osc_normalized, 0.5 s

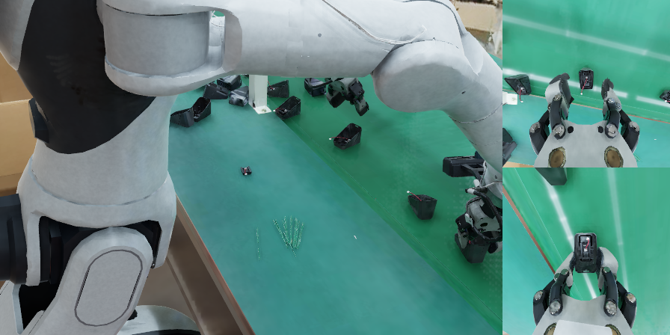R 539 -253 24, 10 32 -94, 96 -29 1, 37. L 545 181 96, 48 12 -87, 23 -97 0, 56. Camera -146 -835 696, 33 77 -54, 92 -39 0

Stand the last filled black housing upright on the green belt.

[0.004, -0.003, -0.001, 0.004, 0.004, -0.005, 0.07, 0.000, 0.000, 0.000, 0.000, 0.000, 0.000, 0.07]
